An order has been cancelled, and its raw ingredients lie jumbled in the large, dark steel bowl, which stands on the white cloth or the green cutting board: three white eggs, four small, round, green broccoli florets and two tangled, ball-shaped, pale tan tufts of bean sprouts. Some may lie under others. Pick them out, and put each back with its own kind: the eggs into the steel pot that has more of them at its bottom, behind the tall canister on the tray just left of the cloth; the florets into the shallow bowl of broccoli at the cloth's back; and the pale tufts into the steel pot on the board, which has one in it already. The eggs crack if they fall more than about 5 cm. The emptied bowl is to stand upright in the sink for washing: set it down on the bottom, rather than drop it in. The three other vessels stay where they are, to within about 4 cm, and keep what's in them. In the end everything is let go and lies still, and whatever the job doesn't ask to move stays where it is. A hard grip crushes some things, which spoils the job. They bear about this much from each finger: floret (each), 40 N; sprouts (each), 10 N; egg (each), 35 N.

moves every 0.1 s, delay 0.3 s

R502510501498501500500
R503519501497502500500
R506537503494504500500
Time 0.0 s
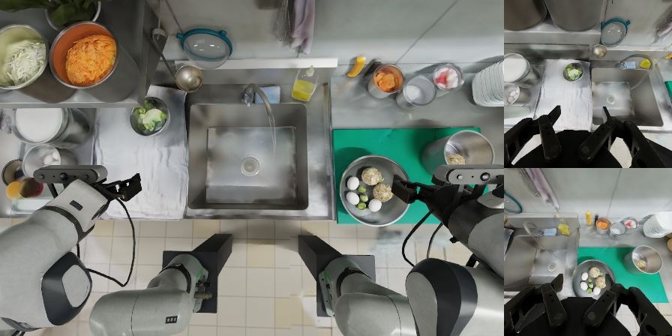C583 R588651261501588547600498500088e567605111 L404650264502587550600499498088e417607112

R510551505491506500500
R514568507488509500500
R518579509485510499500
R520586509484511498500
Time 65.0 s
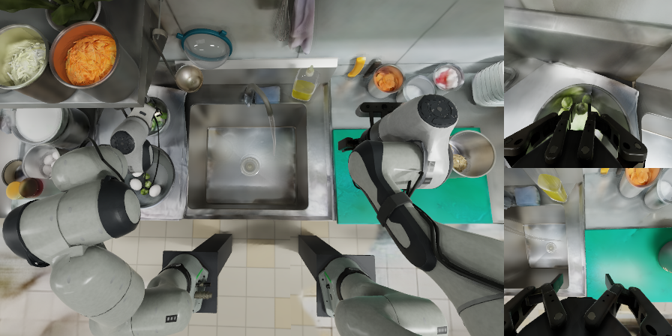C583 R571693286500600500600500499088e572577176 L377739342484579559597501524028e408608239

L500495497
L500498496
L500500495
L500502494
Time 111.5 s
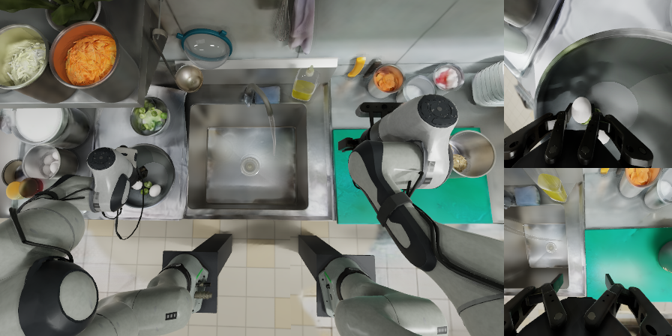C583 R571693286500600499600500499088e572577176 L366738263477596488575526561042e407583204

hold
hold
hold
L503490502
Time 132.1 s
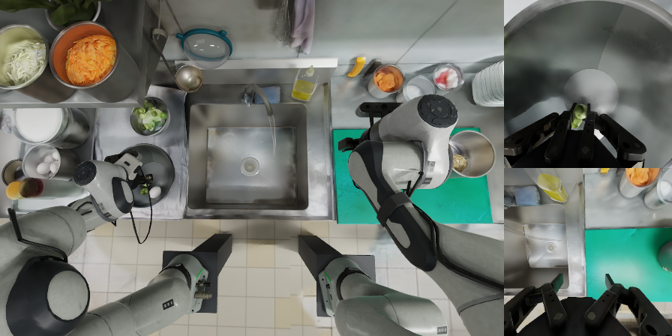C583 R571693286500600500600500499088e572577176 L374742265500600500598500518026e404583204

L501495498
hold
hold
L499502502
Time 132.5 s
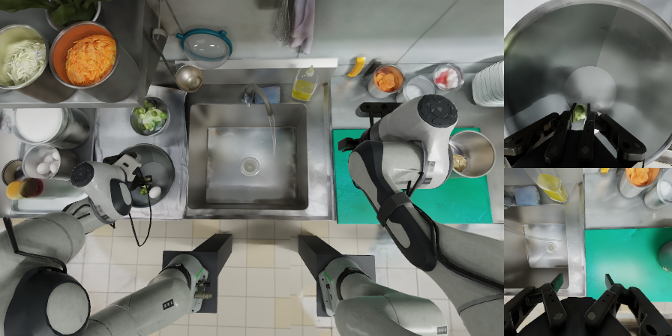C583 R571693286500600500600500499088e572577176 L375739263500600500598500519026e405582200

L499502503
L499502503
L499502503
L499502503
L499502503
L499502503
L499502503
L499502503
L499503502
L499503502
L500503501
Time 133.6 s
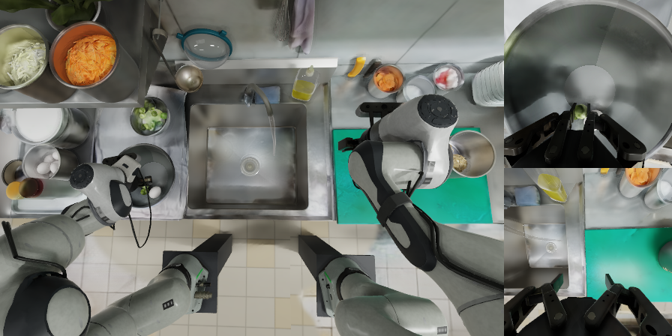C583 R571693286500600500600500499088e572577176 L375739262500600500598500519026e406581199

L500502501
hold
L500490500
L500479500
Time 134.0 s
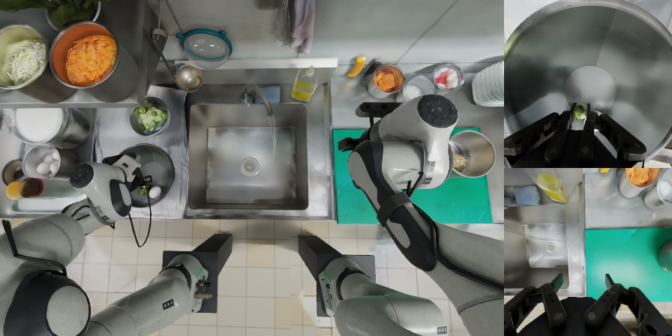C583 R571693286500600500600500499088e572577176 L375739263500600500598500519026e405581199

L501459503
L502440505
L505433524507499501490
L508434541514498503490
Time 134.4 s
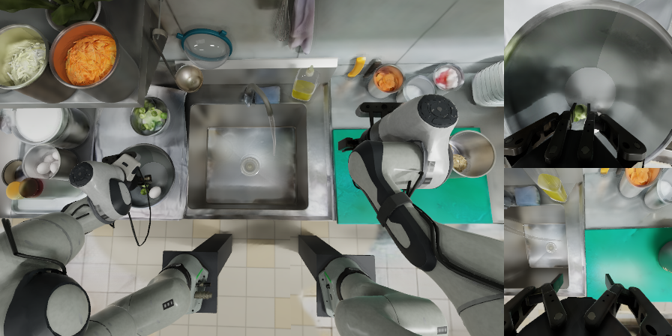C583 R571693286500600500600500499088e572577176 L374738264500600500598500518026e406581199

L512453560520497504490
L516472572522497503490
L517488582523497503490
L515498587523496502490
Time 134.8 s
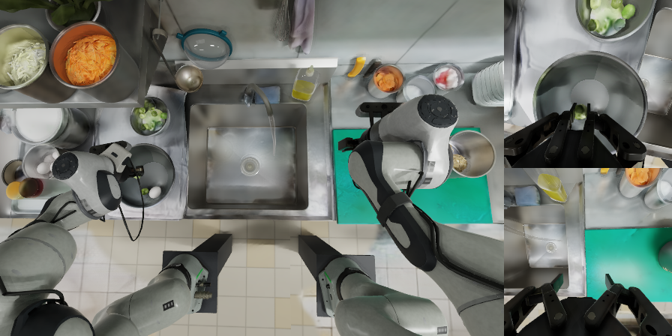C583 R571693286500600500600500499088e572577176 L374722274497600507598502518026e410579191

L512507590523496502490
L510512591523496502490
L505522581518496501490
L502530571513497501490
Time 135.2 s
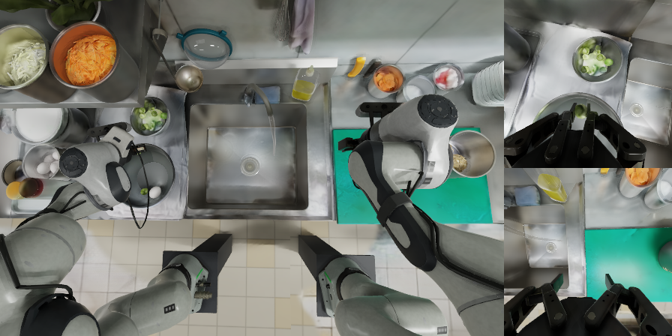C583 R571693286500600500600500499088e572577176 L377716298491594532598503520026e410580196

L495539558507497500490
L491543548504497500490
L490538537502497500490
L491531529502498500490
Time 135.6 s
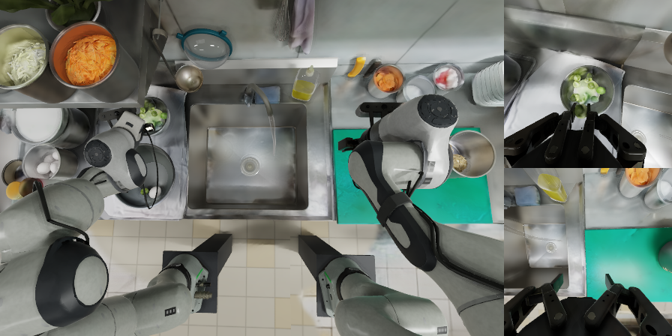C583 R571693286500600500600500499088e572577176 L380722320488587548598501522026e407588215

L493516519502498500490
L495504512502498499490
L497496506502498499490
L497492503
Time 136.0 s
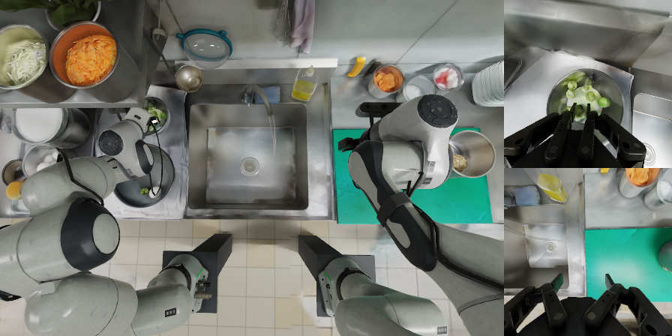C583 R571693286500600500600500499088e572577176 L378735330488587549598501522026e404598229

L498492502
L498492501
L498493500
L498494499
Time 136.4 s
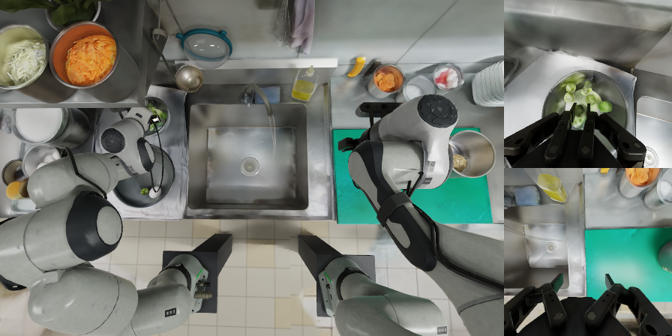C583 R571693286500600500600500499088e572577176 L377737332488586549598501522026e404601231

L499495498
L500495498
L501496498
L501498497
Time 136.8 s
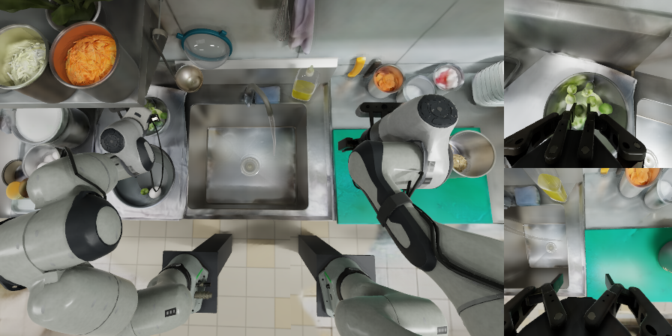C583 R571693286500600500600500499088e572577176 L377736333487586550597501524026e404601231

L501500496
L501501495
L501502495
L501501496
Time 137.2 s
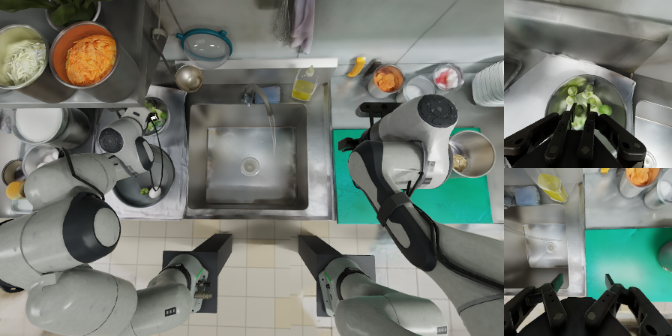C583 R571693286500600500600500499088e572577176 L377735334487585551597500524025e403600230

L500500497
hold
hold
hold
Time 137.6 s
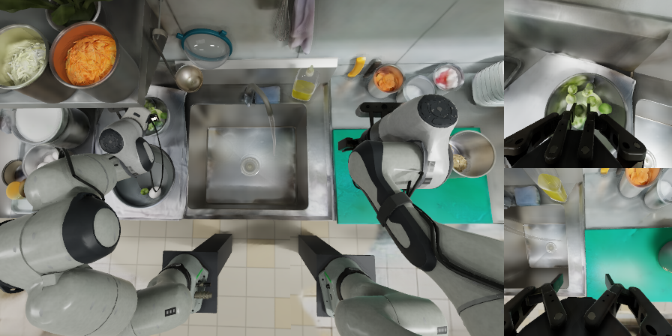C583 R571693286500600500600500499088e572577176 L377735333488586550597500524025e403600230

hold
hold
hold
L500500501500500501516
L500500501500500500516
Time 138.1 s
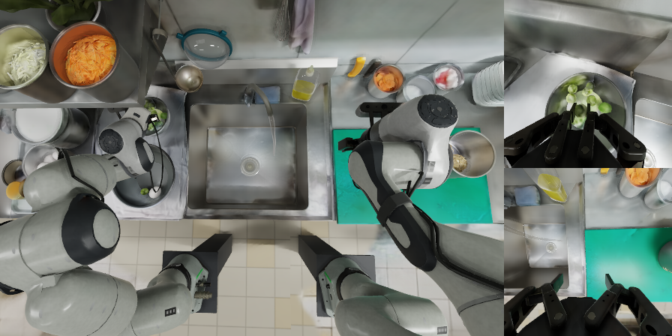C583 R571693286500600500600500499088e572577176 L377735332488586550597500524025e403600230

L500500501500500500516
L500500501500500500509
L502490496
L503480491502500500500
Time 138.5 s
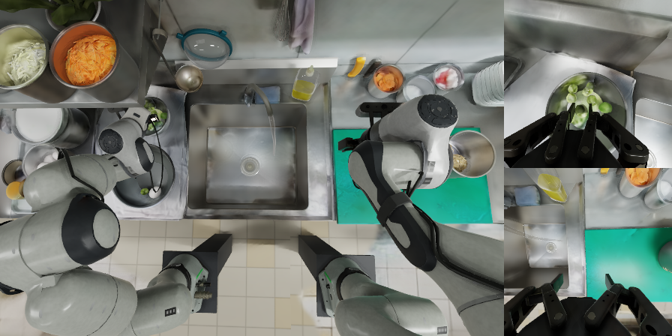C583 R571693286500600500600500499088e572577176 L377735332488586550597500524037e403600230

L504464476503500501500
L506451463504500501500
L506451445496507504500
L504456432487514506500
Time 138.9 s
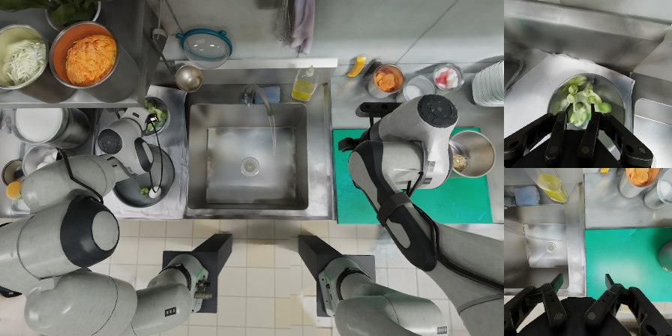C583 R571693286500600500600500499088e572577176 L377732332487585550597500524041e404598227

L501471421477521507500
L497481416472525507500
L494490415471528504519
L493496416471529501519
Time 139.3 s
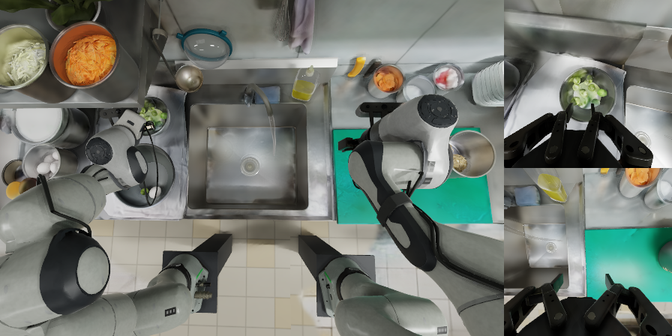C583 R571693286500600500600500499088e572577176 L379721318489589545599504516041e407587213

L493500419473530495518
L495501422475530491506
L495503429477529487500
L493504434479529485500
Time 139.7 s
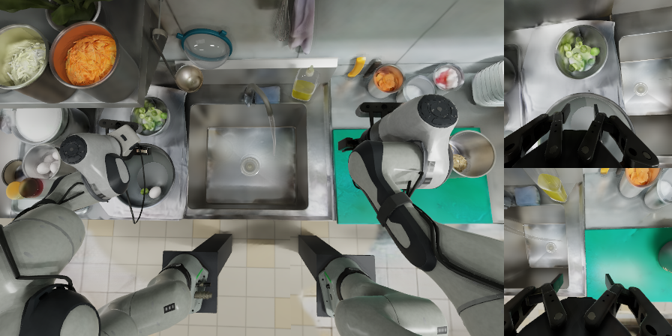C583 R571693286500600500600500499088e572577176 L379718291497599516599506484057e410580195

L494511446484522488500
L494516458490515491500
L495523476495508496500
L497530486498504499500
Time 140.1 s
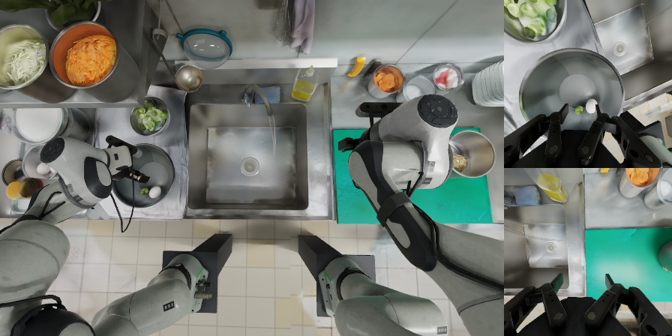C583 R571693286500600500600500499088e572577176 L380719269511599491590486458060e411578189

L496526496
L493520503
L492513507
L491509509
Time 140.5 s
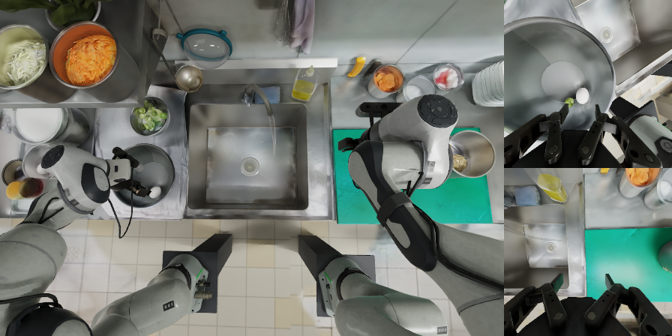C583 R571693286500600500600500499088e572577176 L382724257518596480581474447060e410578189

L491508509
L492507508
L494506505
L495503504
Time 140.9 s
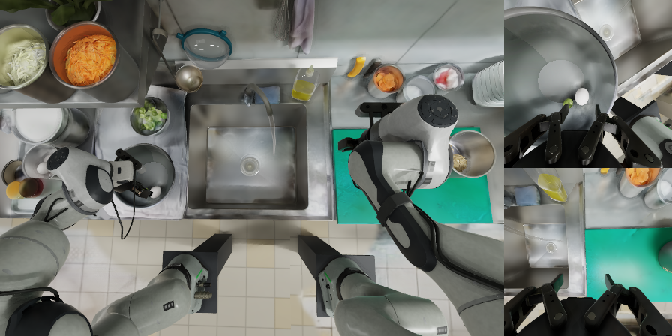C583 R571693286500600500600500499088e572577176 L382726256517597480581475447060e409579191

L496501503
L498499503
L499498501
hold
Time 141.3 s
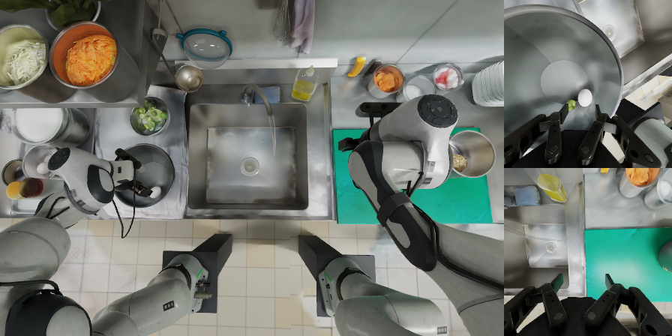C583 R571693286500600500600500499088e572577176 L380728257517597481581476447060e408579193

L501498498
L501499498
L501499498
L501499498
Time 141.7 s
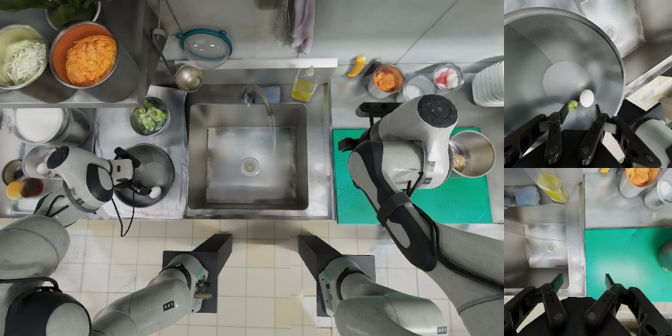C583 R571693286500600500600500499088e572577176 L380728258517597481582476447060e408580194

L501499498
L501499498
L501499498
L501499498
L500499499
L500499499
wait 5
L501501499500500500500
L502504499500502499500
L502505499
L502508498501503499500
L503511498501504498500
L502512498501504498500
L502514499501505498500
L502516501502505498500
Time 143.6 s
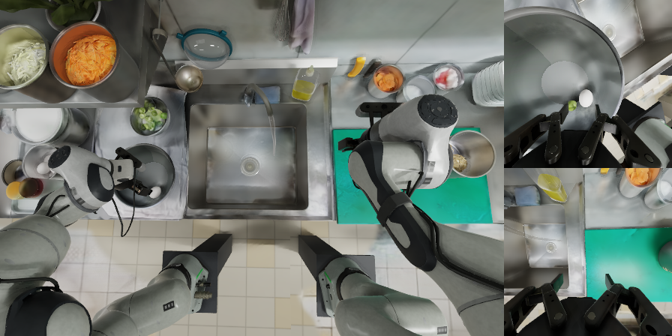C583 R571693286500600500600500499088e572577176 L380728258517597480581475446060e408580194

L502516502502504499500
L502517502502503499500
L502518501
L502517501
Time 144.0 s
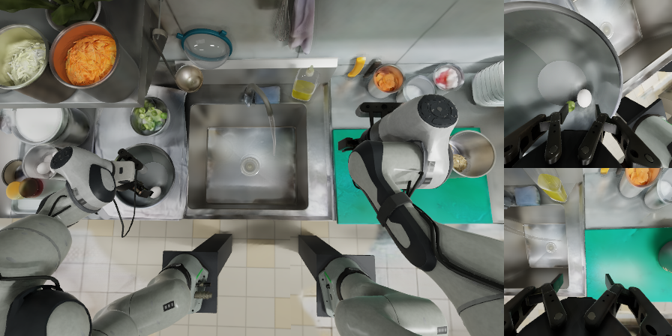C583 R571693286500600500600500499088e572577176 L381730257517596480578474444060e407580195

L502518501
L502518501
L502518501
L503518501
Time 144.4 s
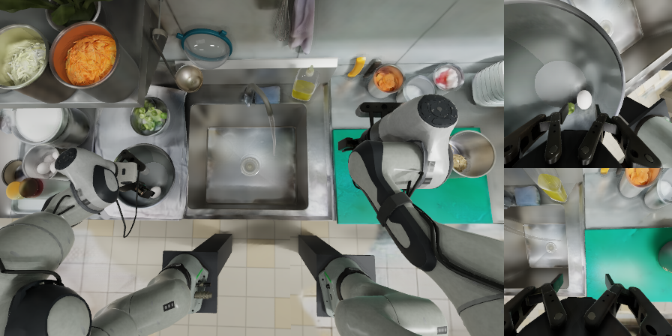C583 R571693286500600500600500499088e572577176 L381732256516596479578474443060e407580196

L503518501
L503518501
L504518501
L504518501
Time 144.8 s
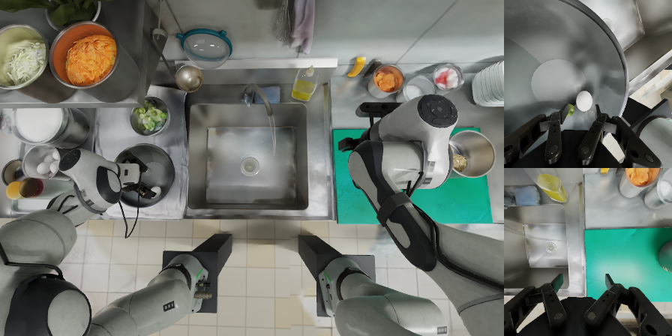C583 R571693286500600500600500499088e572577176 L381735256516596479578475442060e406581198

L504518501
L504518501
L505518501
L505518502502500498500
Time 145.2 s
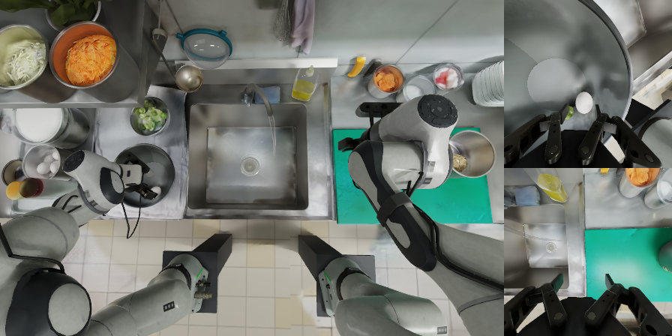C583 R571693286500600500600500499088e572577176 L382738255516596479577475442060e405582200

L505515502502500498500
L505512503502500498500
L504510503503500498500
L504509504503499498500
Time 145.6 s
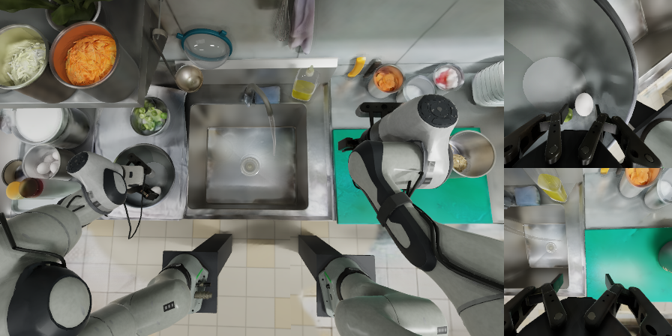C583 R571693286500600500600500499088e572577176 L382740255515596479577475442060e405582202

L504508504503499498500
L504508503502499498500
L504507502502500498481
L503506501501500499481
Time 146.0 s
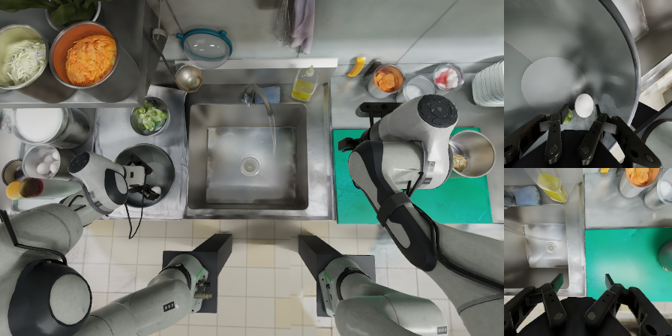C583 R571693286500600500600500499088e572577176 L382741255515597479577475442060e404583203

L502503501501500499481
hold
hold
hold
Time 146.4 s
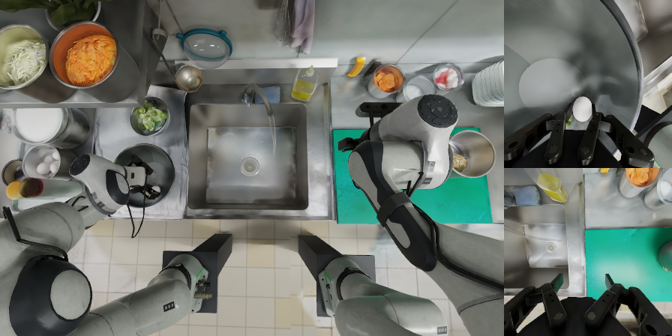C583 R571693286500600500600500499088e572577176 L383743255517597481577475441043e404583204

L499497501
L499495501
L498493501
L498490502500500500480
L497487502500500500480
L497485503500500500480
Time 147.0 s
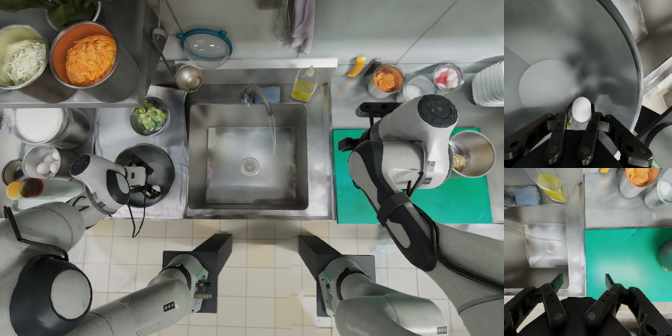C583 R571693286500600500600500499088e572577176 L383743255517597481577475441041e404583205

L496482503
L496479503
L496478503
L497480501
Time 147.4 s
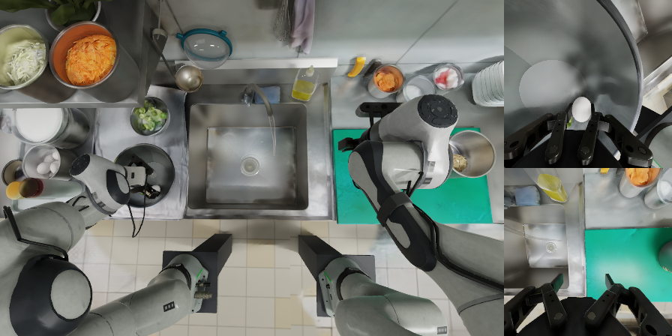C583 R571693286500600500600500499088e572577176 L383743256517597481577475441041e404583205

L497482500
L497484499
L497486499
L497486499
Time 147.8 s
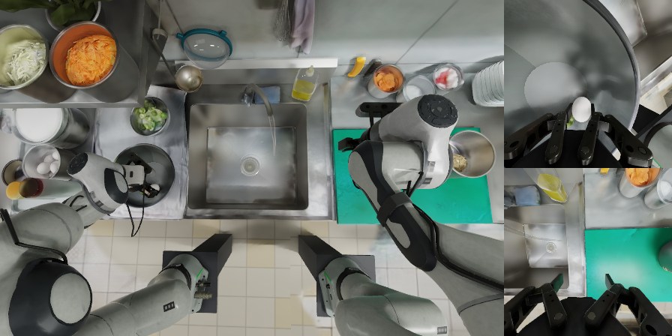C583 R571693286500600500600500499088e572577176 L383741257517597482577475441041e404583203

L497486499
L496487499
L495491499
L495495498
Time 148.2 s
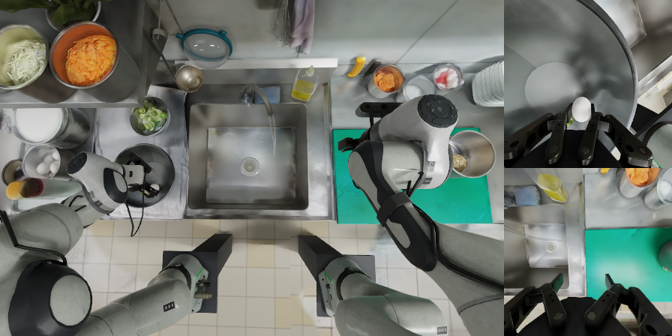C583 R571693286500600500600500499088e572577176 L383740257518597482577475441041e405583203

L496499497
L497502497
L499503498
L500503498
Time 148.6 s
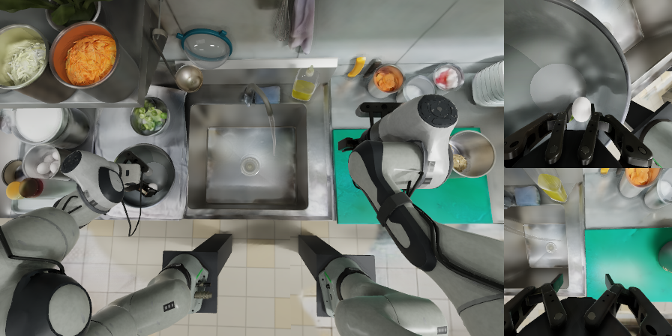C583 R571693286500600500600500499088e572577176 L383737257518597482577475441041e406582200

L500503499
L501503499
L501503499
L501503499
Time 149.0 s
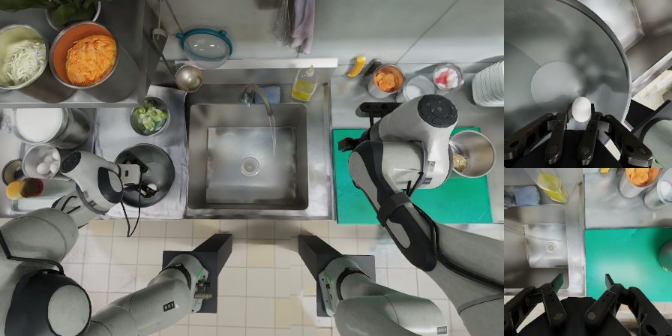C583 R571693286500600500600500499088e572577176 L382737257517597481577475441041e406581200

L501503500
L500503501
L500502501
L500502502
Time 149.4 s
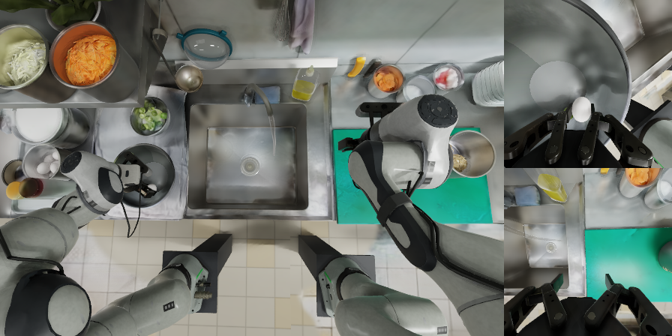C583 R571693286500600500600500499088e572577176 L382737256517597481577475441041e406581200

L500502502
L500502502
L500502502
L500501502
L500500502
L500500502
hold
L499489504
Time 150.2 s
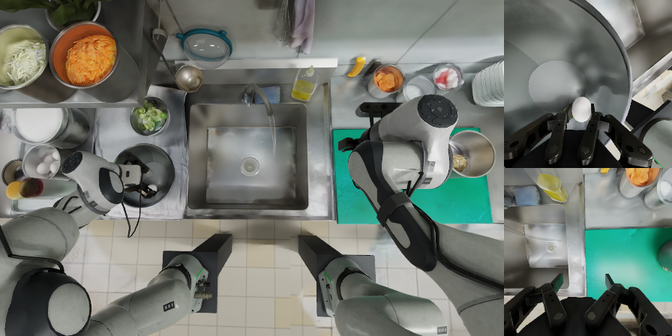C583 R571693286500600500600500499088e572577176 L382737256517597481577475441041e405582200

L497478506
L492458510
L488439512
L470426517503494502490
L454421521507487505490
L436435523512479507490
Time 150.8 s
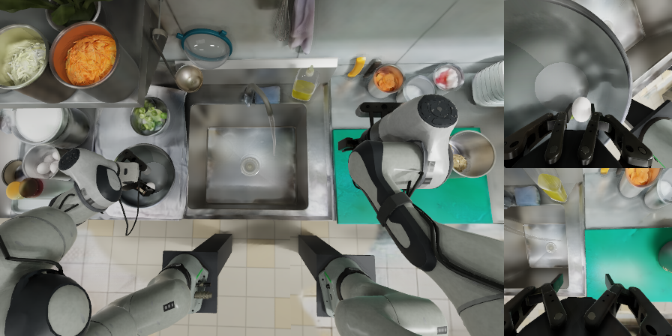C583 R571693286500600500600500499088e572577176 L381735258517597481577475441041e406581200

L424450522515474509490
L417465522517472509490
L414474524518471509490
L415477527518470506490
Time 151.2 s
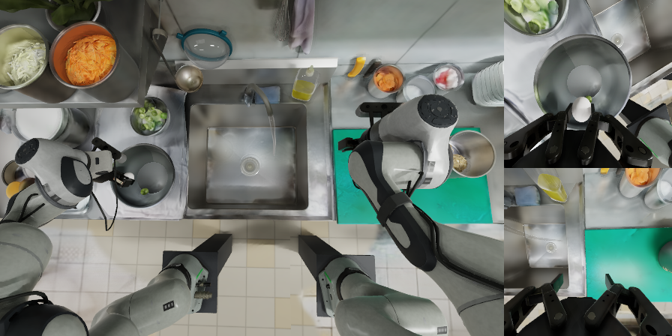C583 R571693286500600500600500499088e572577176 L366715267512599491586485451041e408579189

L415478531518470503490
L414481534517470500490
L411484535515470497490
L411488531511474495490
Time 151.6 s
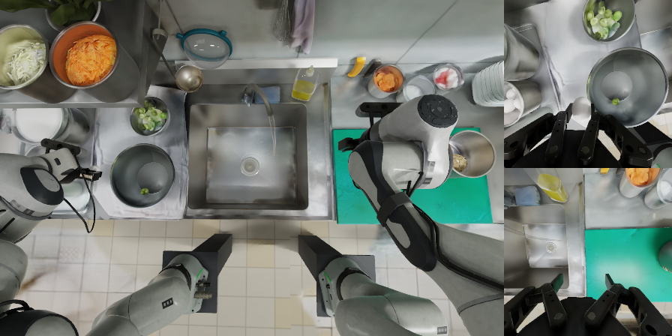C583 R571693286500600500600500499088e572577176 L340706273501599511597502477041e405579187

L411491528507479494490
L414495522503487494490
L417497519500493493490
L419502517499497493490
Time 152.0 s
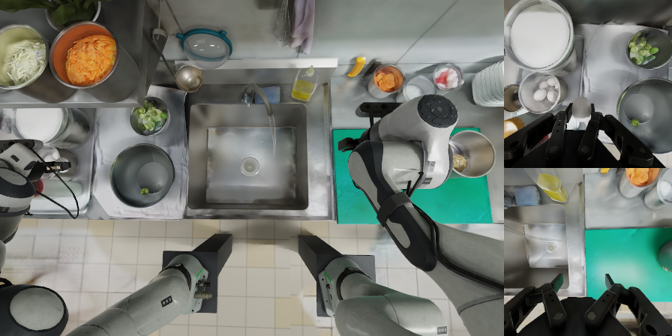C583 R571693286500600500600500499088e572577176 L315700279495597525600504506041e398582194

L420507517499500494490
L436522519501502495490
L452535522502503496490
L473538522503503497490
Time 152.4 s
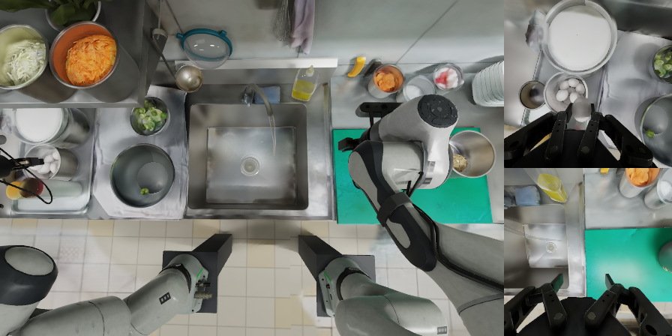C583 R571693286500600500600500499088e572577176 L291700281496597523599500517041e387589206

L488534522503503497490
L495518518504503498490
L496503514505502499490
L496493510505502499490
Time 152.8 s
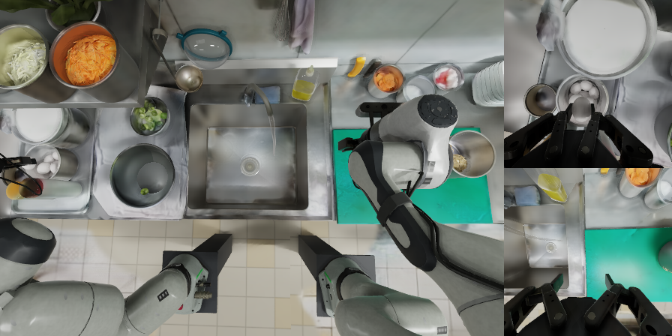C583 R571693286500600500600500499088e572577176 L277709283498598521599498517041e376600215

L496489507505502499490
L497489507505502499490
L498491506505502499490
L499493504504502498490
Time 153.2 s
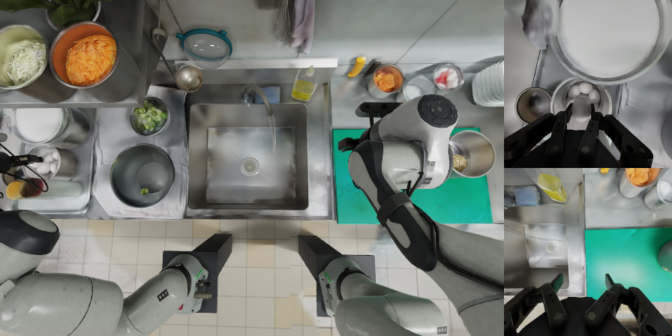C583 R571693286500600500600500499088e572577176 L276716285499598520599498516041e374604218

L501495502502501498490
L503497501
L503498501
L503500501
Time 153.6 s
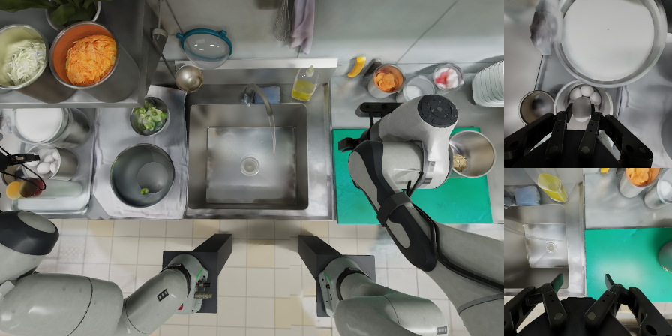C583 R571693286500600500600500499088e572577176 L275714287499597523599497515041e373604218

L502500500
hold
hold
hold
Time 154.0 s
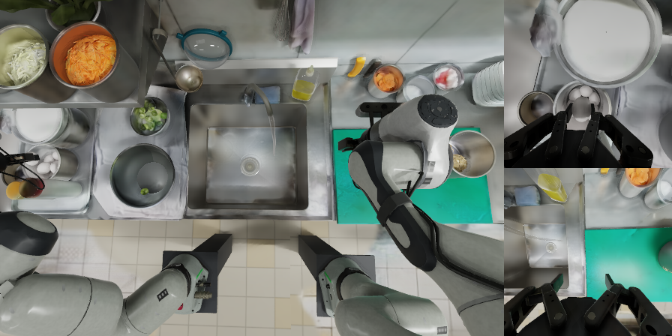C583 R571693286500600500600500499088e572577176 L275714287501597524599496515041e373604217

L500503499500506502490
L500506500501511503490
L500507500501512503490
L500509499500513504490
L499512499500514505490
L499512499500513505490
